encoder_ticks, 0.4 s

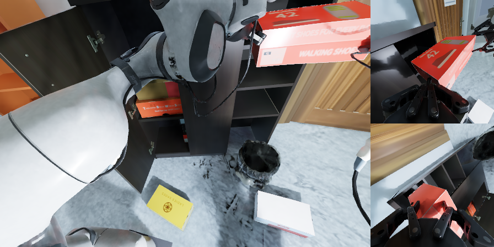R joints -25 -21 5 -108 58 125 64, 596 -357 1022, 80 42 -43, -59 41 -69, 70. L joints 8 -14 -35 -100 -19 151 30, 587 -63 1038, 75 -49 -46, -63 -73 -26, 0. Camera 48 2 1218, 64 25 -73, 24 -96 -12
1768,1804,2100,821,2703,3473,2775,70,2136,1891,1653,907,1828,3762,2391,0

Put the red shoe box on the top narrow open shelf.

1781,1827,2114,856,2698,3456,2790,70,2129,1941,1629,959,1835,3769,2377,0
